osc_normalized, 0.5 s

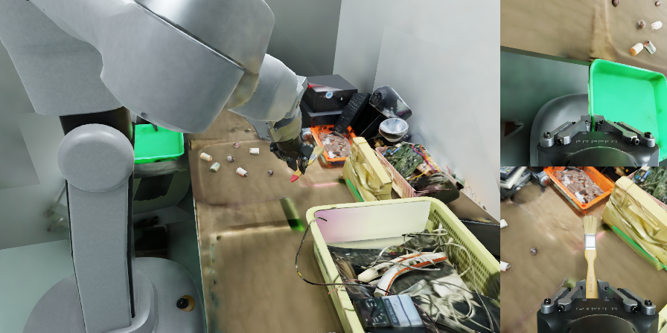R 433 -118 127, 39 39 -84, 70 -72 -1, 17. L 105 365 39, 23 -57 -79, -5 -82 57, 5. Camera 152 -798 600, 20 82 -54, 97 -23 0

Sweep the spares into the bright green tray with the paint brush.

[0.003, 0.006, -0.003, 0.001, 0.002, 0.005, 1.00, -0.020, -0.034, -0.554, 0.018, 0.047, 0.000, 1.00]
